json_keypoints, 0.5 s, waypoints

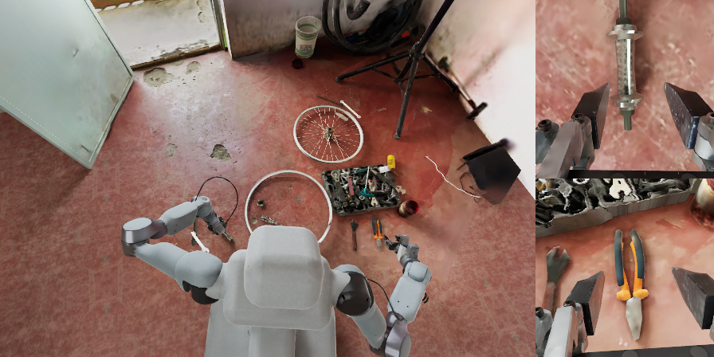R 292 -618 153, 68 0 -73, 0 -100 0, 58. L 277 309 79, -19 -20 -96, -73 69 0, 45. Camera -21 31 1557, 40 2 -92, 6 -100 0
{"right": {"points": [210.6, -617.8, 241.0, 292.5, -579.2, 153.1, 292.4, -657.2, 153.4]}, "left": {"points": [299.3, 332.9, 195.0, 253.3, 331.4, 79.4, 300.5, 286.7, 79.5]}}

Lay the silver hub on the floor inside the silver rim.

{"right": {"points": [210.6, -617.7, 241.0, 292.5, -579.2, 153.1, 292.5, -657.2, 153.5]}, "left": {"points": [295.6, 312.5, 163.5, 249.8, 309.3, 48.2, 297.0, 266.7, 48.1]}}
